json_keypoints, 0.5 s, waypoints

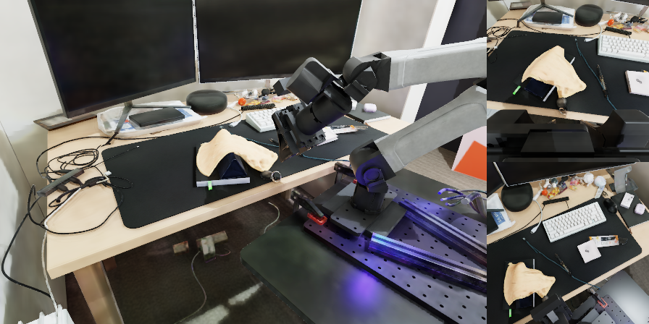R 179 59 88, 71 -9 -70, -11 -99 2, 52. Camera -163 550 410, 62 -60 -50, -69 -72 1
{"arm": {"points": [93.5, 69.8, 171.8, 182.5, 94.6, 87.2, 174.8, 23.2, 88.6]}}

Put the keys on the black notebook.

{"arm": {"points": [75.8, 91.9, 161.3, 166.8, 113.6, 78.0, 156.2, 42.7, 78.9]}}
